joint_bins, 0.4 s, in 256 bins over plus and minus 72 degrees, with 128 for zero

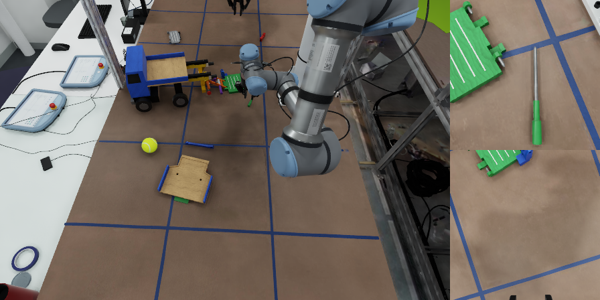R joints 44 -81 134 -109 121 -16, 358 -343 242, 0 0 -100, 95 -32 0, 32. L joints -23 -109 -111 -106 -114 30, 293 145 80, -8 -23 -97, -95 31 0, 33. Camera 379 1118 998, 2 -57 -82, -100 -3 0

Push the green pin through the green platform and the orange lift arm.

128 128 128 128 128 128 94 131 126 137 120 130 128 96
